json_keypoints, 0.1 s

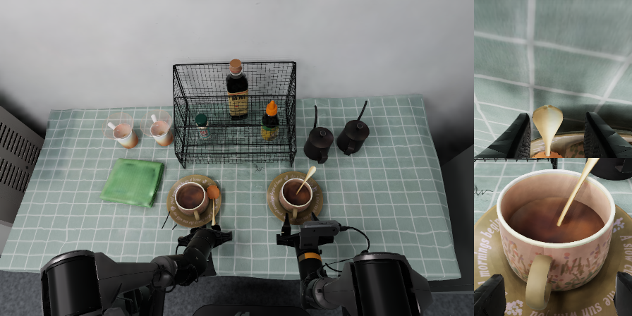R 198 -144 61, 88 -1 -48, 0 -100 1, 64. L 181 109 34, 56 -10 -83, -5 99 -16, 30. Camera 0 -2 873, 43 3 -90, -2 -100 -5
{"right": {"points": [92.5, -143.3, 117.9, 197.9, -101.9, 60.1, 198.0, -186.1, 61.3]}, "left": {"points": [114.7, 121.1, 132.9, 180.1, 133.4, 30.1, 182.6, 84.3, 37.8]}}

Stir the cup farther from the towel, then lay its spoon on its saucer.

{"right": {"points": [100.4, -137.9, 112.2, 205.8, -99.0, 52.9, 203.7, -182.7, 53.3]}, "left": {"points": [112.6, 112.4, 163.5, 176.5, 125.0, 58.9, 181.3, 70.8, 70.1]}}
